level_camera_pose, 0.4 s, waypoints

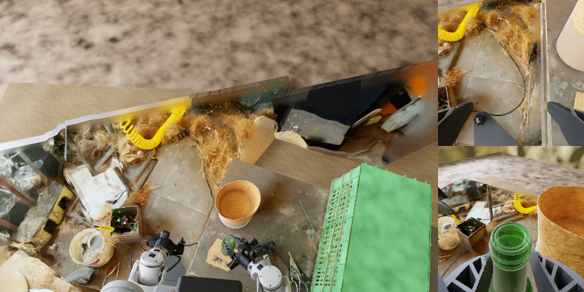R 63 1223 196, -58 51 64, 74 0 67, 35. L -176 1268 220, 17 81 56, 97 -3 -25, 82. Camera 1447, 2 89 46, 100 -2 0
R516806299442551564574500567035 L456817305517581556597497475082

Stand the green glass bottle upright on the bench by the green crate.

R545796306468550580593501537000
